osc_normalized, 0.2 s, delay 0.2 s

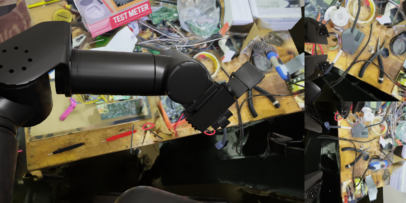R 302 -287 152, 44 10 -89, 21 -98 0, 82. L 362 -126 67, 21 -23 -95, -72 -69 0, 23. Camera 160 35 814, 29 1 -96, 4 -100 0

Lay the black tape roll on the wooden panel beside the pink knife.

[0.000, 0.000, 0.000, 0.000, 0.000, 0.000, -1.00, 0.025, -0.021, -0.117, 0.000, 0.000, 0.000, 0.46]
